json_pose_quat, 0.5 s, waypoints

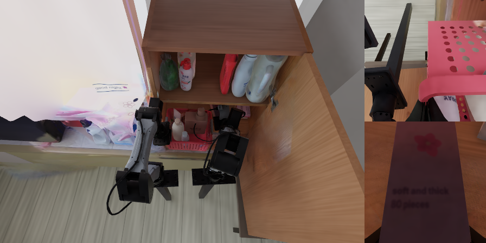R 304 -199 31, 73 13 -67, 16 -99 -2, 47. L 139 67 145, -3 -31 -95, 99 -10 0, 4. Camera -196 11 972, 46 -1 -89, -5 -100 -1
{"right": {"position": [0.304, -0.199, 0.031], "rotation": [0.040, -0.911, -0.072, -0.405], "gripper": 0.047}, "left": {"position": [0.139, 0.067, 0.145], "rotation": [0.105, 0.734, 0.661, -0.115], "gripper": 0.004}}

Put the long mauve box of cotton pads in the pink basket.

{"right": {"position": [0.284, -0.199, 0.055], "rotation": [0.078, -0.910, -0.031, -0.406], "gripper": 0.037}, "left": {"gripper": 0.000}}
